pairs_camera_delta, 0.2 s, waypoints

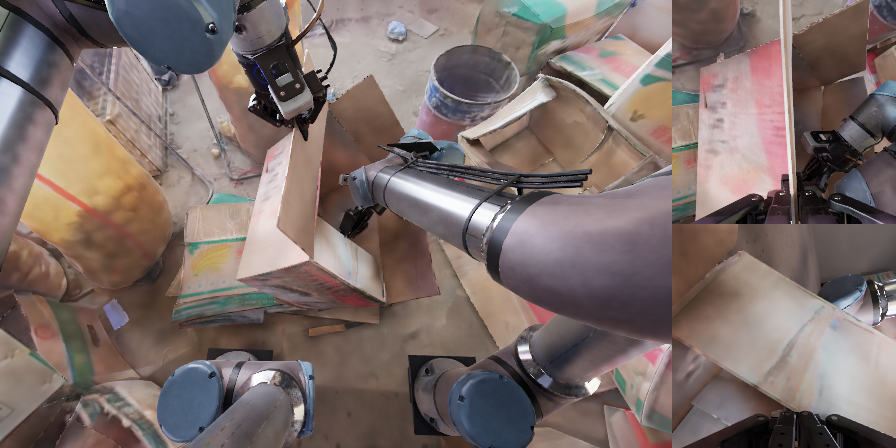R 6 47 666, -62 78 6, -33 -19 -92, 0. L -61 -163 491, 20 42 89, 98 -3 -21, 5. Camera 945, -1 -42 -91

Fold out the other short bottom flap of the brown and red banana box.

R: position x=+20 y=-6 z=-15 rotation rx=+0.1 ry=-0.2 rz=+0.8 grip=-1 | L: position x=+0 y=+0 z=+0 rotation rx=-0.2 ry=-0.7 rz=+0.0 grip=-5
